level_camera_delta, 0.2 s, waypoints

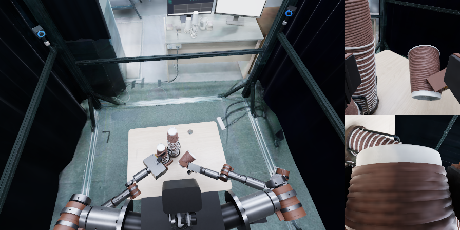R 43 1314 419, -87 27 41, -36 -92 -16, 69. L -64 1212 432, 78 15 60, 62 -16 -77, 72. Camera 1514, -2 85 53, 100 3 0

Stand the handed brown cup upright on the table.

R518526500520494482498 L504495532493498522499
